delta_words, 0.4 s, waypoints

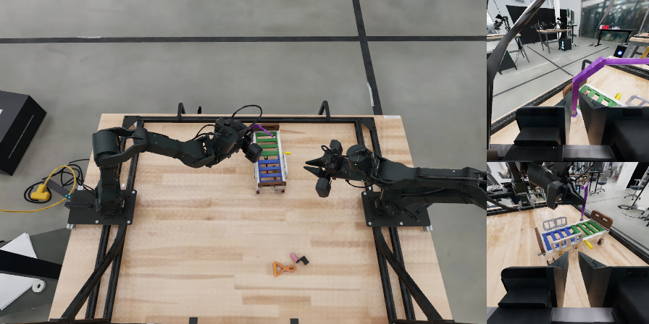R 211 888 427, -82 46 35, 39 -1 92, 14. L 22 879 551, 62 38 69, 74 0 -67, 9. Camera 1017, 0 90 44, 100 0 0

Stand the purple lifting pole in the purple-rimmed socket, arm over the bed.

R left 1 up 3 away 1 tipaway 0 close 1 L right 1 down 14 tipright 1 close 9
